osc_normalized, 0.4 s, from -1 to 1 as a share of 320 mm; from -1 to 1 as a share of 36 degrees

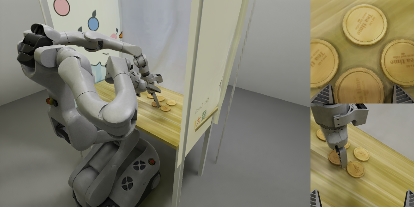R 366 -255 224, 76 4 -65, 35 -87 36, 119. L 576 -151 20, 24 -20 -95, -61 -79 2, 84. Camera -397 -884 766, 67 52 -53, 61 -79 1

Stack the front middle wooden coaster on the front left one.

[0.000, 0.000, 0.000, 0.000, 0.000, 0.000, -0.98, 0.003, -0.004, 0.006, 0.005, 0.005, 0.003, -0.29]
